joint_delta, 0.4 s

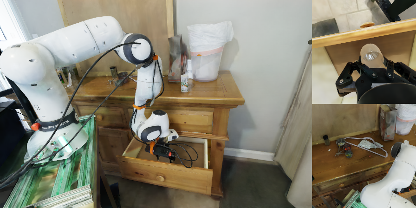R joints 8 77 -3 -115 -6 192 -31, 410 44 -382, 0 0 -100, -72 70 0, 77. Camera 218 -586 349, 24 86 -46, 94 -32 -10

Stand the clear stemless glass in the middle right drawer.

R498507503508502501497465
